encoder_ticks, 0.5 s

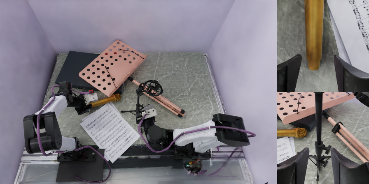R joints 86 74 25 47 69 0, 179 -32 195, 96 28 -2, 28 -96 4, 40. L joints 9 79 40 -32 34 77, 273 281 51, 34 -51 -79, -93 -33 -18, 57. Camera -178 7 959, 51 -3 -86, -2 -100 2
3027,2894,2332,2583,2835,2044,40,2148,2952,2499,1686,2432,2925,57

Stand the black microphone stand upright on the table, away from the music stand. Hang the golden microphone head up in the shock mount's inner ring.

3021,2894,2358,2572,2834,2046,40,2144,2955,2516,1664,2467,2934,57
